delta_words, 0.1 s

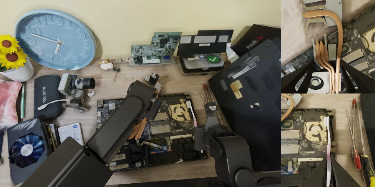R 238 547 139, -4 87 48, 99 -1 10, 9. L 43 556 215, 6 99 14, 90 0 -44, 67. Camera 585, 6 89 45, 100 -7 0

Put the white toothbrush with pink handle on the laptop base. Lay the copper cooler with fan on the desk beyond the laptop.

R left 18 down 7 near 13 tipaway 1 ccw 1 tipleft 1 close 9 L right 2 up 18 away 5 tipaway 1 cw 1 close 41
